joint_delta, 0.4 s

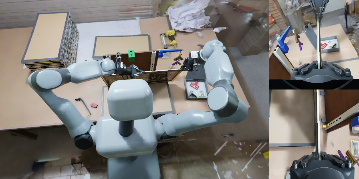R joints -57 -61 7 97 71 20 -66, 407 -404 327, 27 24 -93, 96 -1 27, 10. L joints 95 71 -70 -111 -104 -8 20, 411 -153 320, 14 -85 -51, -96 0 -27, 10. Camera -193 -37 1215, 47 -3 -88, -9 -100 -1

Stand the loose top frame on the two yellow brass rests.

R506494505495511497482524 L500500500500500500500490
